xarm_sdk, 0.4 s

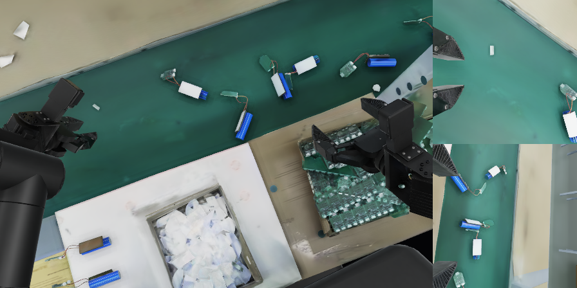R 368 -213 211, 79 16 -60, 17 -98 -3, 108. L 543 288 61, 23 -31 -92, -85 -53 -3, 37. Camera 192 94 1030, 22 -8 -97, -33 -94 0
right.set_servo_cartesian([368.0, -213.0, 210.7, -176.9, -53.3, 7.5])
right.set_gripper_position(850)
left.set_servo_cartesian([543.4, 287.8, 60.7, -177.9, -22.4, -58.9])
left.set_gripper_position(295)

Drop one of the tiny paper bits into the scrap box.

left.set_servo_cartesian([580.9, 279.0, 58.6, -178.8, -25.9, -53.8])
left.set_gripper_position(258)
